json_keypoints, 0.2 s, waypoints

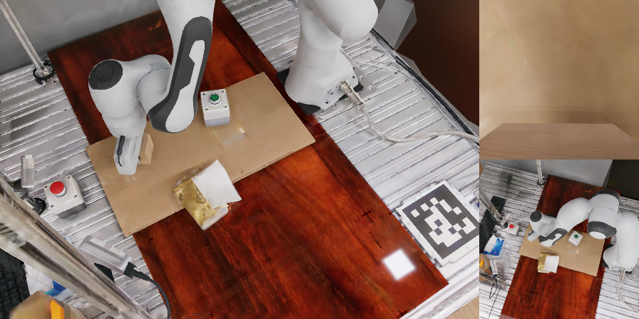R 531 -6 88, -2 0 -100, -53 -85 1, 58. Camera 568 565 975, -24 -41 -88, -87 49 2
{"arm": {"points": [532.9, -6.1, 208.5, 551.6, 27.1, 88.1, 509.9, -39.3, 88.9]}}

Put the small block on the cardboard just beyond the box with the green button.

{"arm": {"points": [485.8, -19.0, 218.2, 493.3, -2.0, 98.2, 478.1, -36.1, 98.2]}}
